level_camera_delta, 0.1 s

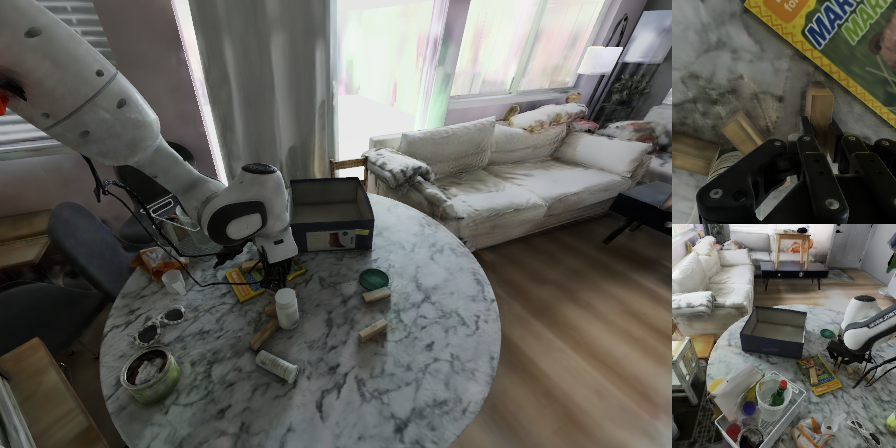R -145 559 501, 0 100 0, 30 0 95, 16. Camera 582, 0 57 82, 100 0 0

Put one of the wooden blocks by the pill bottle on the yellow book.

R496467498500483501484
